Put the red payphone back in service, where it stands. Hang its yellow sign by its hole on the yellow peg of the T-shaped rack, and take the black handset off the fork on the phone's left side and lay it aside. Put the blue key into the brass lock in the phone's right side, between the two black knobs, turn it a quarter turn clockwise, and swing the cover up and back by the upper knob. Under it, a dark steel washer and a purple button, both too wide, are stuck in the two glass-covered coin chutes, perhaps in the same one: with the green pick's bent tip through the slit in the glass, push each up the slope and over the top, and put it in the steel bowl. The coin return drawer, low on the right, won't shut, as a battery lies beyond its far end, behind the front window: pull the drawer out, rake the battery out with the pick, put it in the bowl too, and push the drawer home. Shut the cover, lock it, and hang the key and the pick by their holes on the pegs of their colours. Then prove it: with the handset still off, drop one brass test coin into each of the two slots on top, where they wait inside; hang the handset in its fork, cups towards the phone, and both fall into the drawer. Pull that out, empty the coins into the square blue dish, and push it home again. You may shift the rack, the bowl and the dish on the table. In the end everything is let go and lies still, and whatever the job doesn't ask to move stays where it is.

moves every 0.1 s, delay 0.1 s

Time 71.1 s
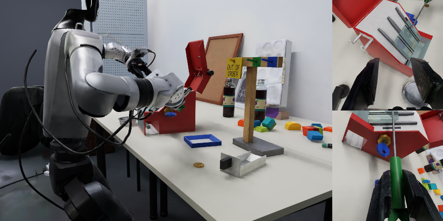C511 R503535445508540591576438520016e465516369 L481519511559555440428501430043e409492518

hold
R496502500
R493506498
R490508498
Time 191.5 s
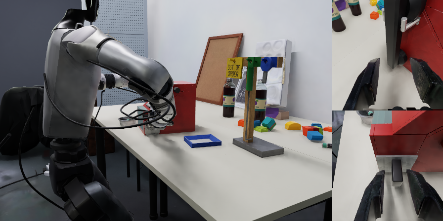C511 R485558465476550583596503526030e489509386 L495540520580536453450499414041e420522511

L496498503
L498499502
L498499502
L498499502
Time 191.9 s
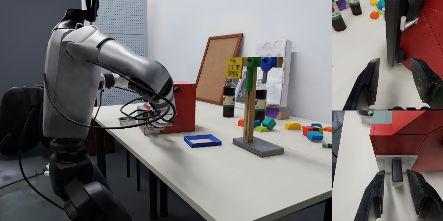C511 R485558465476550583596503526030e489509386 L495540521580536453450498413041e419521511

L499499502
L499499501
hold
hold
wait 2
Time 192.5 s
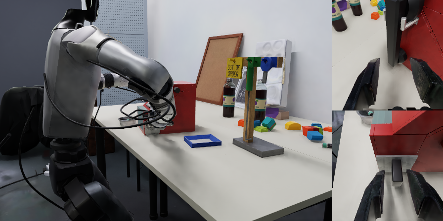C511 R486558465476550583596503526030e489509386 L494540521581536453450499413041e419521511

R500500500500500500470
R500500500500500500470
R500500500500500500485
R500500500500500500489
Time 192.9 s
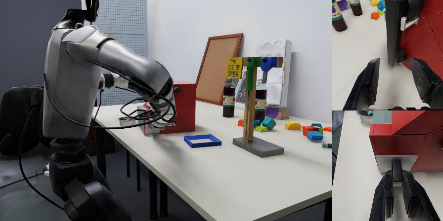C511 R486558465476550583596503526012e489509385 L494540521581536453450499413041e419521511

R500500500500500500489
R500500500500500500489
R499500500
hold
R503500485
R507500471
R511500462
R512500461
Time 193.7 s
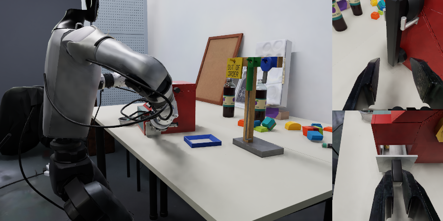C511 R487558459477550583597503526012e487507382 L494540521581536453450499413041e419521511

R512499460
R512499460
R512499460
R513498460
